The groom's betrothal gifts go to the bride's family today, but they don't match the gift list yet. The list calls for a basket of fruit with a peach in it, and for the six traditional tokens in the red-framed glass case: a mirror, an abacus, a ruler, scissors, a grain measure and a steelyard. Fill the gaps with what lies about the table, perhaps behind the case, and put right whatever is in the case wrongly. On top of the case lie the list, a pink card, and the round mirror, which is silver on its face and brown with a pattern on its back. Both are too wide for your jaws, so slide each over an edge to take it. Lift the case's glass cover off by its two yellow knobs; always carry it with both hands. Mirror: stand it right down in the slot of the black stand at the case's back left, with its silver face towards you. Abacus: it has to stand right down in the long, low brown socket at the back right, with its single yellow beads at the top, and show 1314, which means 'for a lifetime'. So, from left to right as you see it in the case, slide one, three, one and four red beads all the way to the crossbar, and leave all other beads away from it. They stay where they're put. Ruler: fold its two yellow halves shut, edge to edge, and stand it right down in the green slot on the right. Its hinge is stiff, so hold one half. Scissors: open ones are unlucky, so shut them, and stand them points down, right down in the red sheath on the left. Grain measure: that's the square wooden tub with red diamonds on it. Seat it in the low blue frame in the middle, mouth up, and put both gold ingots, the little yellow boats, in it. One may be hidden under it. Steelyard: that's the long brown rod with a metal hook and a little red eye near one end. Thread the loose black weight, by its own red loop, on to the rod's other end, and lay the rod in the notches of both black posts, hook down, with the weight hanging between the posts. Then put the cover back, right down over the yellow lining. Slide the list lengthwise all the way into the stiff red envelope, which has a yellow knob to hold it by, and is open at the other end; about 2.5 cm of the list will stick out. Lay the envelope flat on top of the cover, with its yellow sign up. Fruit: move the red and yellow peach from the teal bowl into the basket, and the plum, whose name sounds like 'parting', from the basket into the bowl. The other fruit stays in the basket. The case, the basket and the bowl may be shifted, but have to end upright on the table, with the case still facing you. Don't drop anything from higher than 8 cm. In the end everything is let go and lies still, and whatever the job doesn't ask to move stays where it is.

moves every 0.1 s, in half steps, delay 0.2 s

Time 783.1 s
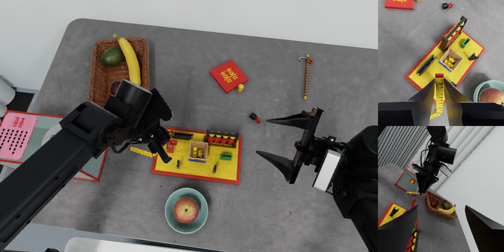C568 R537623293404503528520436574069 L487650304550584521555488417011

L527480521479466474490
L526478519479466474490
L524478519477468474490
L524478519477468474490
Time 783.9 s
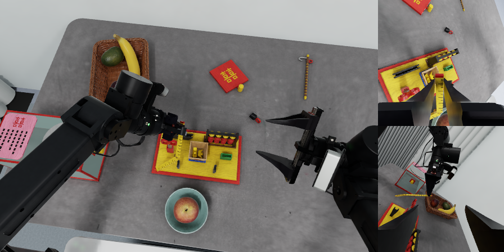C568 R537623293404503528520436574069 L495644308564574520573449455011

L522478518473472475490
L522476518473472477490
L522476518473472477490
L520476518471472477490
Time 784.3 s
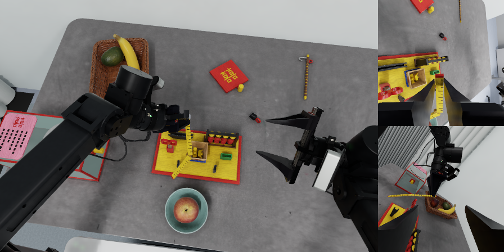C568 R537623293404503528520436574069 L499640309570569519571433480011

L520476518471474477490
L520476518469476477490
L520476516469476477490
L520476516469476477490
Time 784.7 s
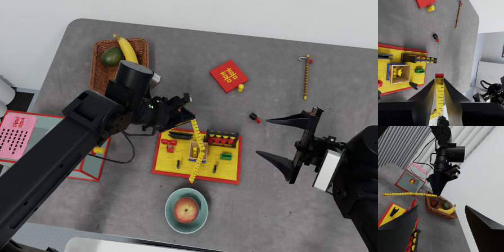C568 R537623293404503528520436574069 L502636311576563518563423506011

L518478516469478477490
L518482516467478478490
L518486514465480478490
L518490514465480478490
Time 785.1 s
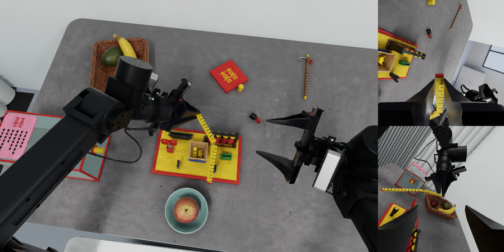C568 R537623293404503528520436574069 L505633312581556516550419532011

L516494512465480480490
L516498512465482480490
L516502512463482480490
L516506512463484480490
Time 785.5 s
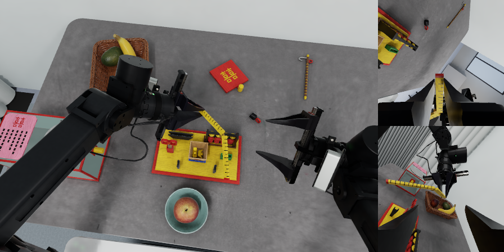C568 R537623293404503528520436574069 L508631312586549514535425556011

L511524511474488487490
L507534509489494493490
L503538510498496496490
L503530510500498496490
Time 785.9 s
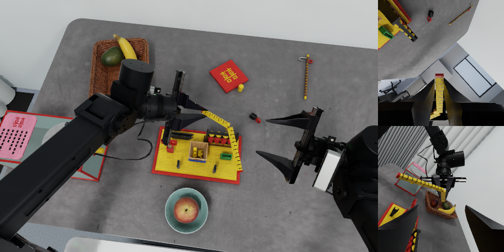C568 R537623293404503528520436574069 L510634313589544511523436573011

L503514510
L503512510
L503514508
L501518508
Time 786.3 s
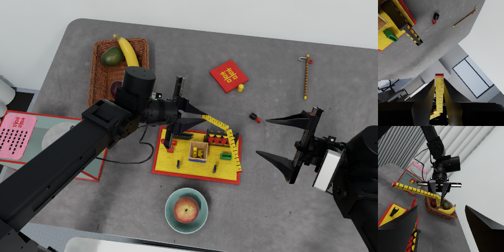C568 R537623293404503528520436574069 L510639313589543511521438575011

L501518508
L501516510
L501516510
L501512508
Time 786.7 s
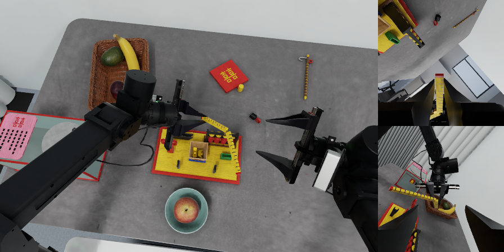C568 R537623293404503528520436574069 L510642313590543510521438575011

L501506508
L503502508
L501502508
L501502508
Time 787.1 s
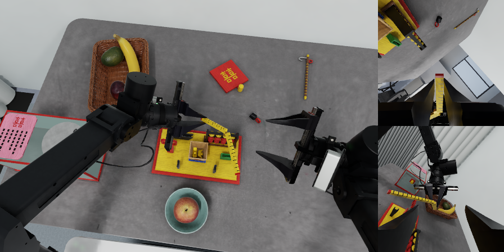C568 R537623293404503528520436574069 L510644313590543511521438575011

L503502508
L501502506
L500502504
hold
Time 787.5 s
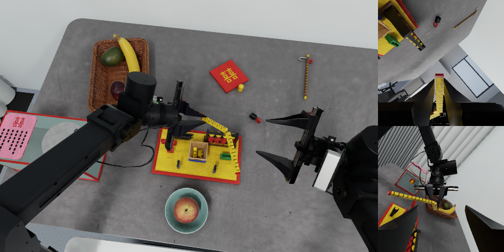C568 R537623293404503528520436574069 L510644313590543511521437575011

hold
hold
hold
hold
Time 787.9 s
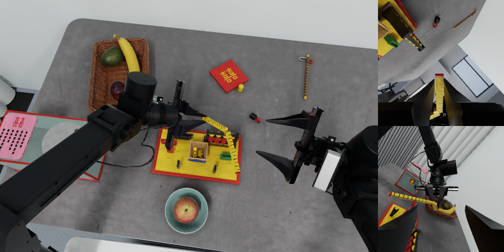C568 R537623293404503528520436574069 L510644314590543511521436574011

R477502509
R453504515
R444508517
R449512516
R460526505
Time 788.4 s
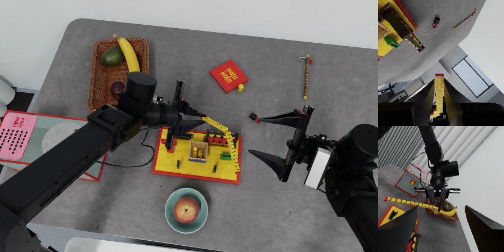C568 R531623295404503527519436574069 L510644314590543512521436574011

R469540494
R471544495
R470544503
R470542516
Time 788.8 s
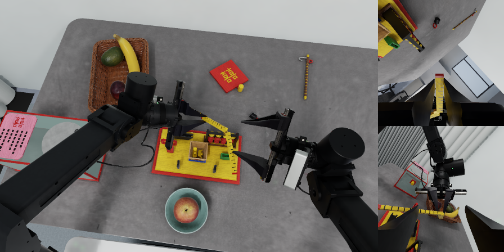C568 R524628295404503528519436574069 L510644314590543512521436574011

R468540522
R469532532
R470524540
R477512545
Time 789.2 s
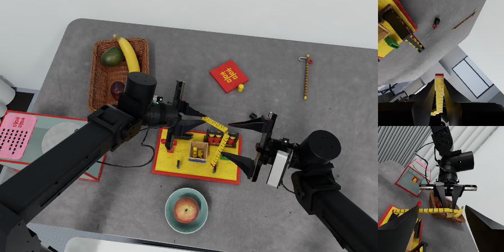C568 R519636297404503527519436575069 L510644314589543512521436574011

R481506544
R489504527500502500460
R495504513500502500460
R499502506500502500460
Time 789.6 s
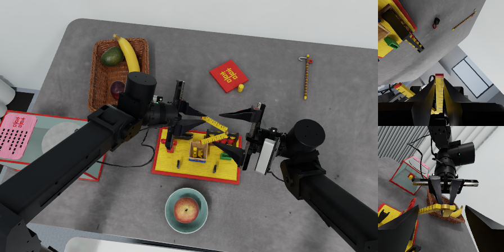C568 R515638304404503527519436574062 L510644314590543512520436574011

R498500504500502500464
R498502502500502500476
R500502502500500500477
R500502502500500500477
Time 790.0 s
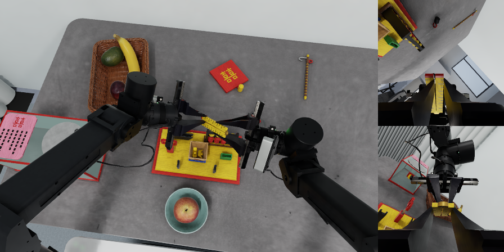C568 R514639305404503527519436574024 L510644314590542511520436574011

hold
L500500500502500500514
L500500500500500500505
hold
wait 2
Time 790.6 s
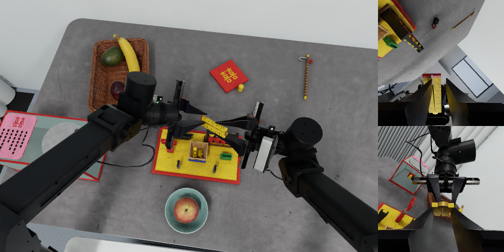C568 R514639305404503527519436575024 L510644314590543512520436574017

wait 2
L491506507
L482514516
L470510516
L461504515
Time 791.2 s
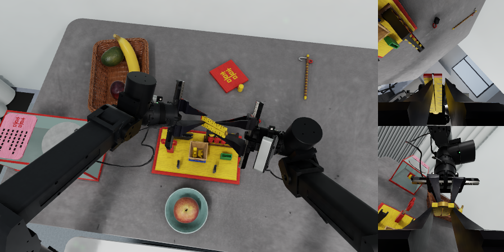C568 R514639305404503527519436575024 L510644314590542512521436574015

R504498504 L457504515501494506500
R504500504 L460504517501490506500
R509502505 L462506519501488508500
R507502505 L464506520501488508500
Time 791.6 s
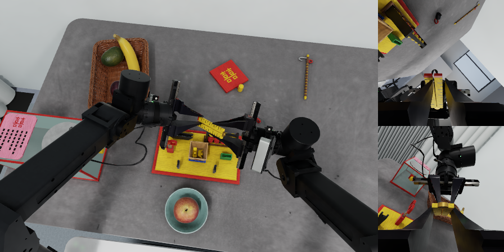C568 R513638304403503525517436575024 L507643313592540506523436573015

R493502491 L475500511502494504500
R486502484498492500490 L484494502
R490502487498494500490 L482492502
R493500493 L482492502
